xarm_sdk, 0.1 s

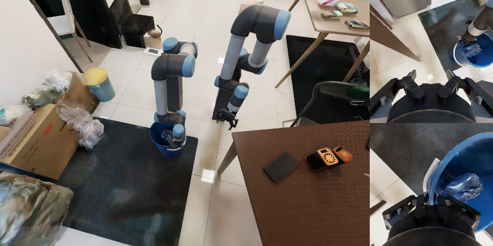R 563 -72 -435, -7 -9 -99, -60 -79 12, 13. L 468 245 -180, 33 -16 -93, -39 -92 2, 85. Camera 1096 117 830, -50 -12 -86, -23 97 0
right.set_servo_cartesian([563.4, -71.8, -435.3, 173.4, 0.0, -37.5])
right.set_gripper_position(127)
left.set_servo_cartesian([467.8, 244.8, -180.4, 179.0, -21.6, -22.7])
left.set_gripper_position(850)

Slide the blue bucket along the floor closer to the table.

right.set_servo_cartesian([579.9, -53.8, -438.1, 172.5, 0.2, -37.5])
right.set_gripper_position(3)
left.set_servo_cartesian([477.2, 243.3, -200.3, 178.8, -23.0, -21.6])
